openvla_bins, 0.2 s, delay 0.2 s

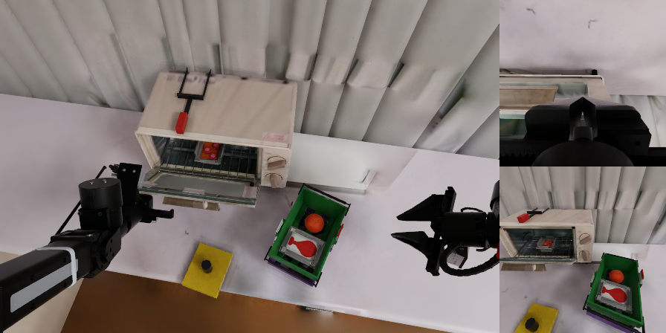R 291 116 643, -61 11 78, 48 -74 48, 40. L -230 71 744, 11 -24 96, -99 -11 9, 0. Camera 793, 0 -53 -84

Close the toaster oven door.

127 128 128 128 127 128 122 131 105 128 128 128 128 0
